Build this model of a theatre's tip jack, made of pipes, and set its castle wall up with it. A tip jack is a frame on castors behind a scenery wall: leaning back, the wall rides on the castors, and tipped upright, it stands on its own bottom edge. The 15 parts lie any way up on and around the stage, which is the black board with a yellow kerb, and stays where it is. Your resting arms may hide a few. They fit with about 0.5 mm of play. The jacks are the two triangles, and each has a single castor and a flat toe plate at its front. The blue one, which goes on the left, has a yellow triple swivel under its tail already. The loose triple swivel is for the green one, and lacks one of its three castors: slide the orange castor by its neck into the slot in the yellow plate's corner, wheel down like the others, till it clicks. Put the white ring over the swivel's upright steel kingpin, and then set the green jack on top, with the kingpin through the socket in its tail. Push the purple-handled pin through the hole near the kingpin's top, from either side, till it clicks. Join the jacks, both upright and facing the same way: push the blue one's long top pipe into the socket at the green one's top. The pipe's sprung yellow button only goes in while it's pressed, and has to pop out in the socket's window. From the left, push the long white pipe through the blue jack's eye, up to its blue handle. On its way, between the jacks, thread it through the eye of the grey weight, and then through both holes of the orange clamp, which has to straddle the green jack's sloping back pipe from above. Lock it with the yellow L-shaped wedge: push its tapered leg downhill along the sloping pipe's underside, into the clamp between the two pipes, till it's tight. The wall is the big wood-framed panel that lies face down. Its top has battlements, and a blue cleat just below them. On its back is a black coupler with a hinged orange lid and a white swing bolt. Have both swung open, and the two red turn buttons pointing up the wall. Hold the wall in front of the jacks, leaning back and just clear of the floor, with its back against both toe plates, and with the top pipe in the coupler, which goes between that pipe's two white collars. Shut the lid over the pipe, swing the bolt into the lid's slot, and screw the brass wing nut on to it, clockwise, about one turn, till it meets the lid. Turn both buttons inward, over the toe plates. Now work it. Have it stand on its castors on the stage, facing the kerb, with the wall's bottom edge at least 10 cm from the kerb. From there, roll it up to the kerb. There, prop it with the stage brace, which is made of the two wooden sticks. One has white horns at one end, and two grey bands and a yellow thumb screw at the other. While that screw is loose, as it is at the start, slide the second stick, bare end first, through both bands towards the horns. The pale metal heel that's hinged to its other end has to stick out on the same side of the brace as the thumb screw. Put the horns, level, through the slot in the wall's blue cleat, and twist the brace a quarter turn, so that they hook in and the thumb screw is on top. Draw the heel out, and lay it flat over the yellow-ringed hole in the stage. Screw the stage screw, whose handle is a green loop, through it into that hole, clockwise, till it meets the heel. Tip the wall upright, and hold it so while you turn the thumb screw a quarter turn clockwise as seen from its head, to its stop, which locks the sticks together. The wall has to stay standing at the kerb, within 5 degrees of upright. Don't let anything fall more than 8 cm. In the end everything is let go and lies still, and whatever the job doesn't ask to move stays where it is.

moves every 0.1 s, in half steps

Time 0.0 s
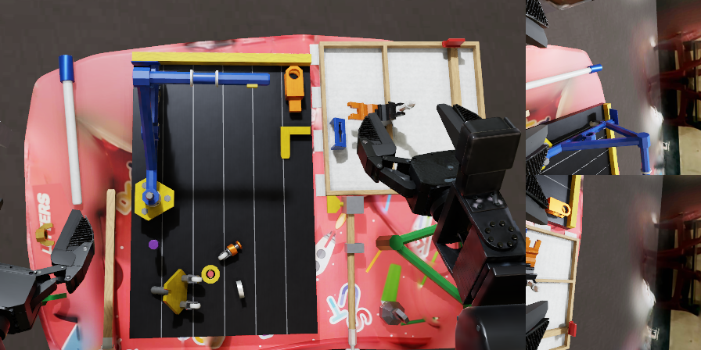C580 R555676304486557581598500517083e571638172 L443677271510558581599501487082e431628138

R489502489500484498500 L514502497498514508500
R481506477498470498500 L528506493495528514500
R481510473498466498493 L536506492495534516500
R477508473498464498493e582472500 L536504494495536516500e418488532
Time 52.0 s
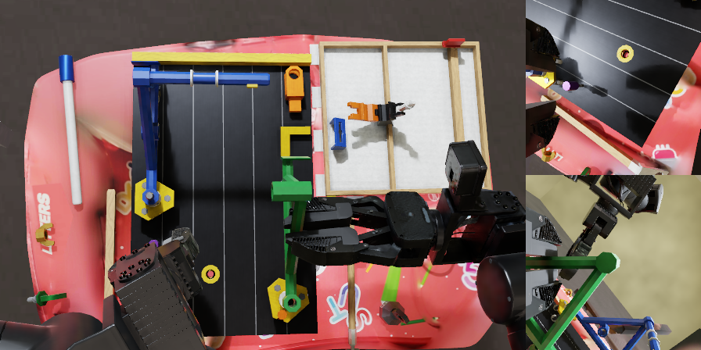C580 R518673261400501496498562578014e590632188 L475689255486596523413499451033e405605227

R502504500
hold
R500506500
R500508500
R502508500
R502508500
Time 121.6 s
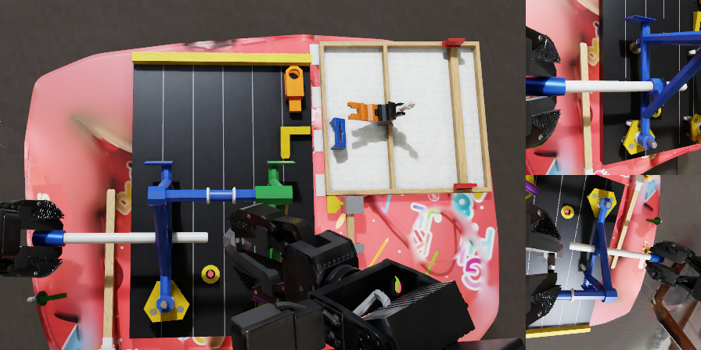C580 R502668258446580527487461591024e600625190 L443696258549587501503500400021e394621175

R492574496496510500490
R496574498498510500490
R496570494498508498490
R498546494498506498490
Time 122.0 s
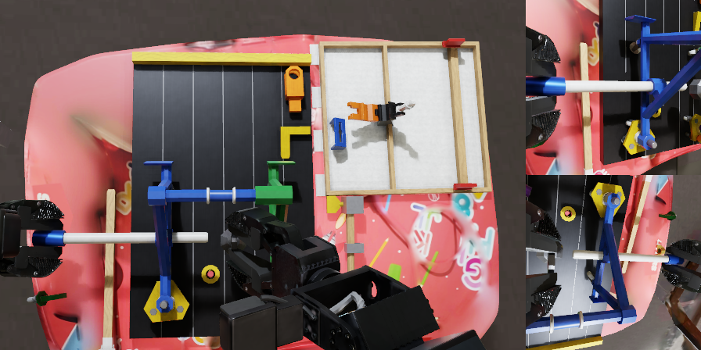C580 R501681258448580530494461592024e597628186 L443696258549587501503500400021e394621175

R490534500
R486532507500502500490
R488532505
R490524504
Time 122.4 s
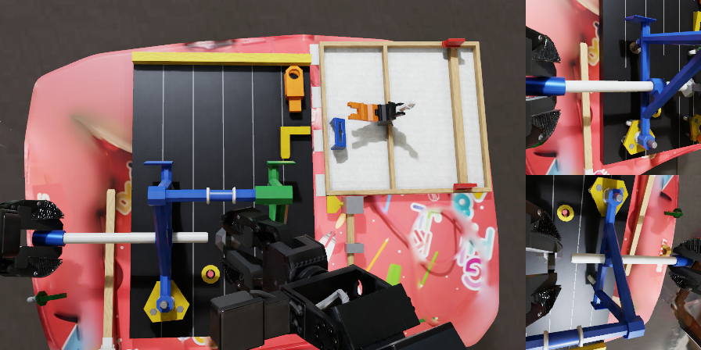C580 R499688259449580531495461592024e594630185 L443696258549587501503500400021e394621175

R490520504498502500490
R490516502
R492514502
R494514502
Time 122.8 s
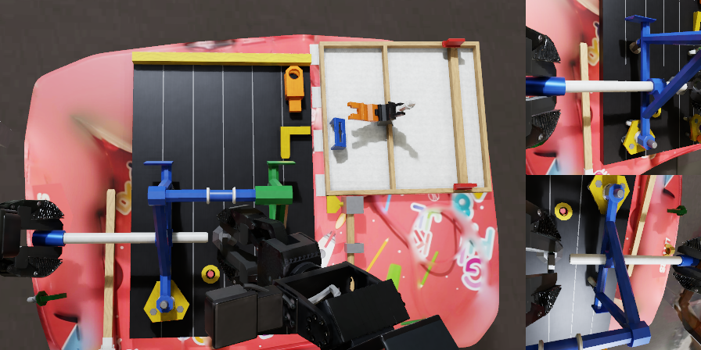C580 R498691260450581531496462592024e592631185 L443696258549587501503500400021e394621175

R492514502500500502490
R492512500
R496508500
R496502500
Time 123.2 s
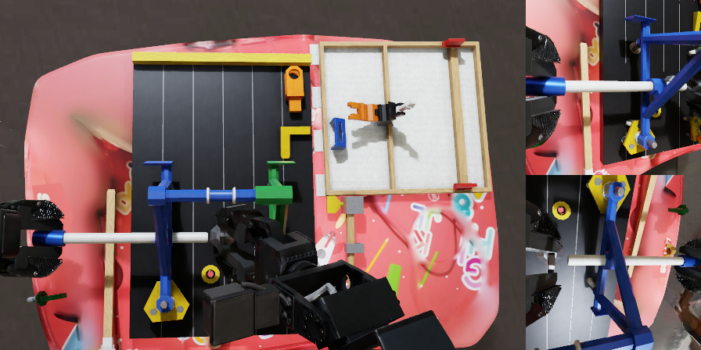C580 R498693260449580531496462592024e592631185 L443696258549587501503500400021e394621175

hold
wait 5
R494502498
R490502495500498498490
R486502495
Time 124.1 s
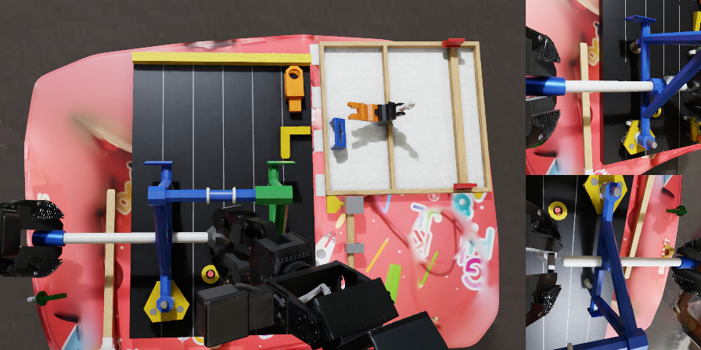C580 R496693260449580531496462592024e591632185 L443696258549587501503500400021e394621175

R488502495500496500490
R494502496
hold
hold
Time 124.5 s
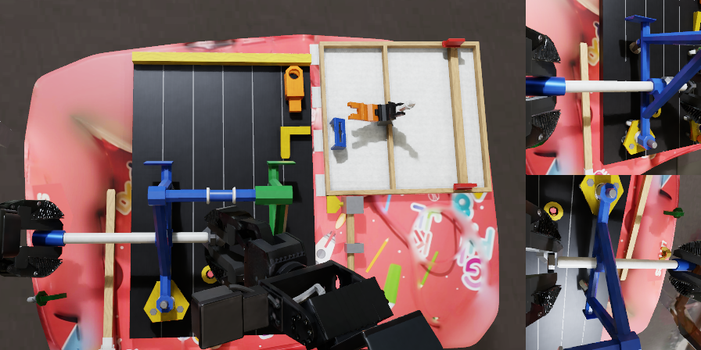C580 R494693259449580530494462592024e590632186 L443696258549587501503500400021e394621175

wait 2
R498500498
R496500498
R494500500
R492500500
R492500500
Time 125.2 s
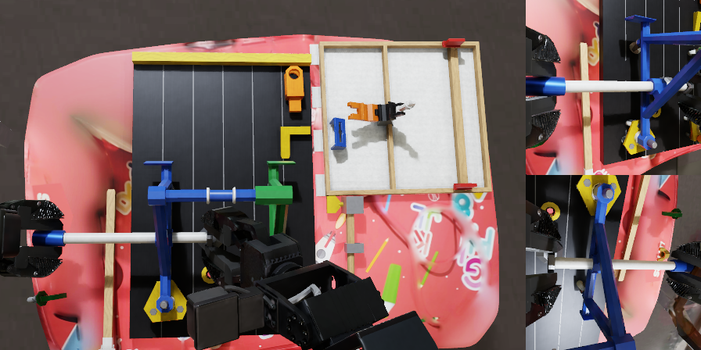C580 R493693259448580530494462592024e589632186 L443696258549587501503500400021e394621175

R494500500
R494500500
R494500500
R496500500
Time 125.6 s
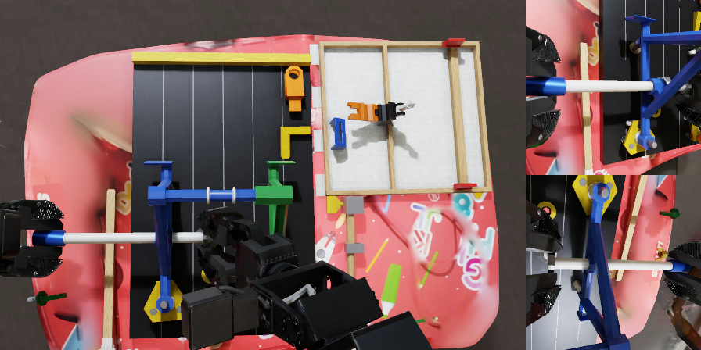C580 R492693259448580530494462592024e588633187 L443696258549587501503500400021e394621175

hold
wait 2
R490500500
R480500499
R476500499
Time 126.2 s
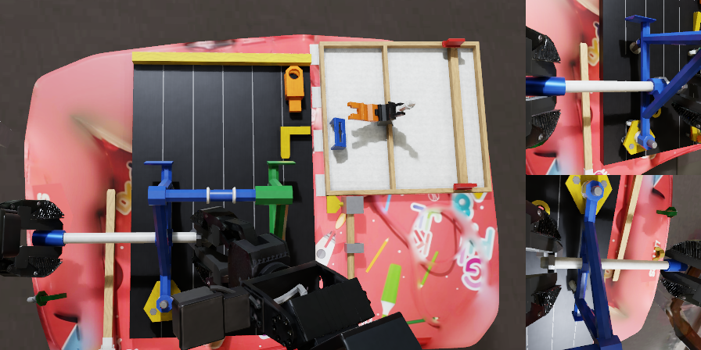C580 R489693259449580530494462592024e586634187 L443696258549587501503500400021e394621175

R478500499
R478500499 L512500499
R478500499 L522500499
R486500499 L532500498
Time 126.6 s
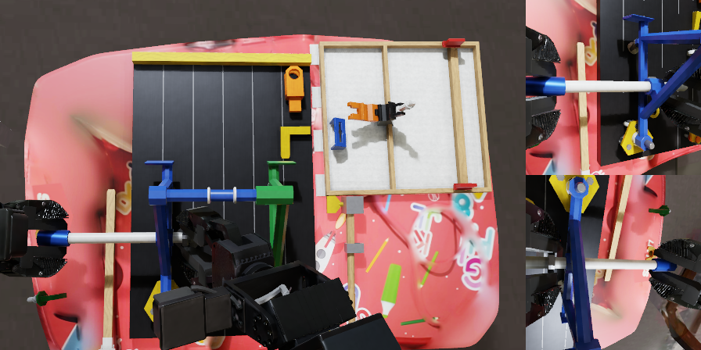C580 R485693259449580530494462592024e582635188 L446696258549587501503500400021e395622176

L532500500
L532498500
L532498500
L534498500
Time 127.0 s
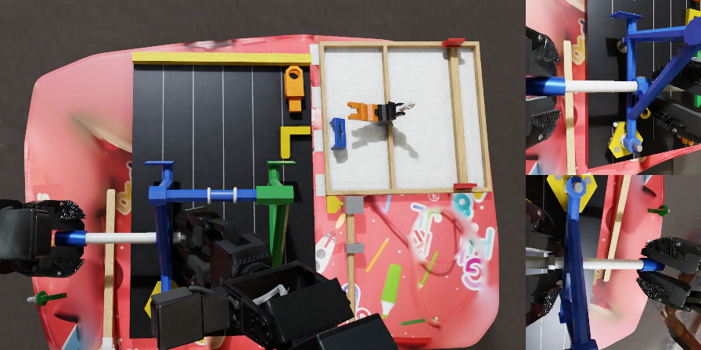C580 R485693259449580530494462592024e582635188 L450696258549587501503500400021e397624176

L534498500
L530498501
L526498501
L522498501
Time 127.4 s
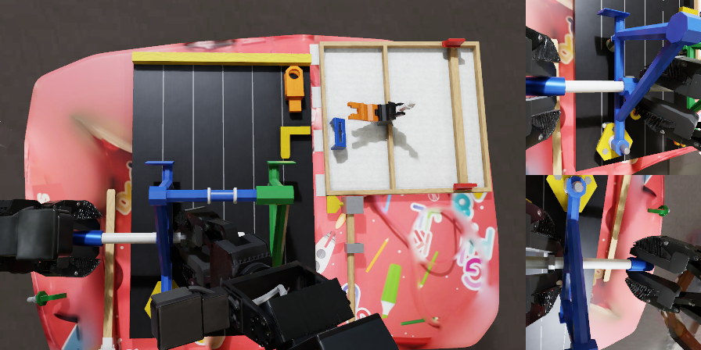C580 R485693259449580530494462592024e582635188 L456696258549587501503500400021e400625177

L514498499
L514498499
L518498501
L520498501
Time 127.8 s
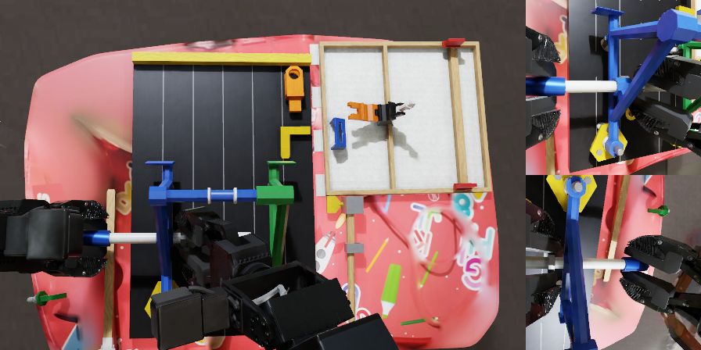C580 R485693259449580530494462592024e582635188 L458696258549587501503500400021e401626178

L518498501
L512498499
L506498500
L504498500
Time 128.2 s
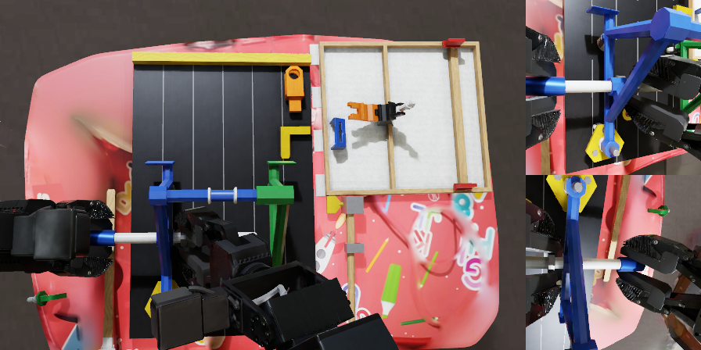C580 R485693259449580530494462592024e582635188 L460696258549587501503500400021e402627178

L504500500
L504500500
L504498500
L504498500
L504498500
L504498500
L504498500
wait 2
R500500500500500498514
R500500500500500498511
R500500500500500500509
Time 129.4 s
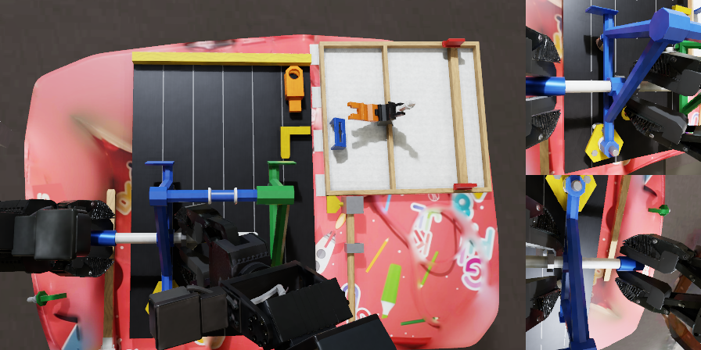C580 R485693259449581530494462592033e582635189 L460696258549587501503500400021e402627178

hold
hold
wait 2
R527466485
R555432471
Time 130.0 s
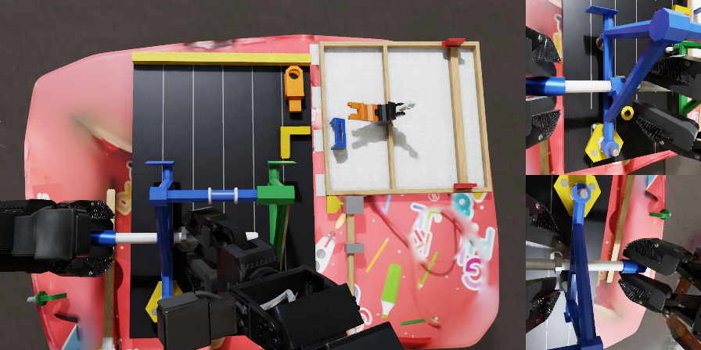C580 R489689257450581530494462592034e585634187 L460696258549587501503500400021e402627178

R559432473500508504500
R555448479498516508500
R557460477498518506500
R535474486500512504500
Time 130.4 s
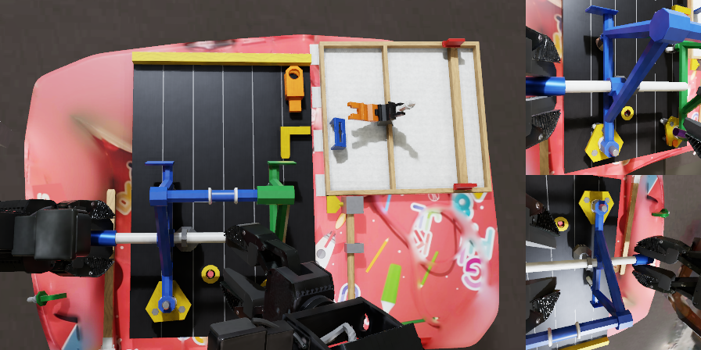C580 R500679253450580534504463593034e595630179 L460696258549587501503499400021e402627178

R538480490498510504500
R560480491496516506500
R572478494498520506500
R544486496498512504500
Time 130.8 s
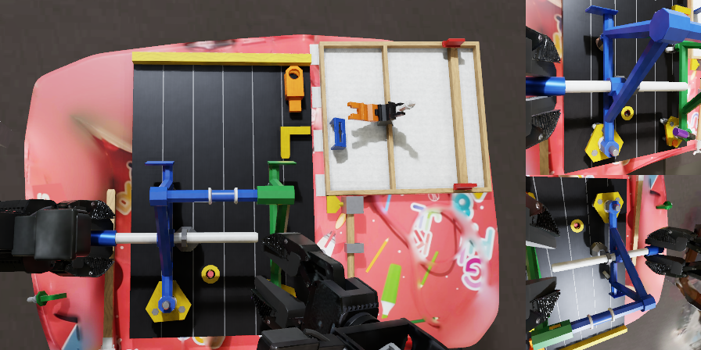C580 R511676251451578538515465592034e601625170 L460696258549587501503499400021e402627178

R544492504498518506500
R561494509497528510500
R550498505496522506500
R551502515498524506500
